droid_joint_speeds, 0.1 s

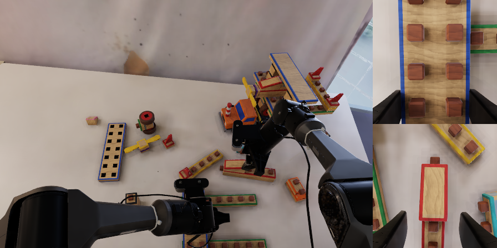R joints 14 117 -86 18 64 -86, 386 -162 91, -1 26 -97, 100 -2 -2, 49. L joints -66 113 -73 19 49 -86, 207 -31 46, 25 3 -97, 15 -99 0, 63. Camera 2 -36 733, 60 8 -79, 13 -99 0

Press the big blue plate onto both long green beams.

[0.00, 0.00, 0.00, 0.00, 0.00, 0.00, 0.50, 0.02, -0.06, 0.14, 0.02, -0.08, -0.01, 0.78]
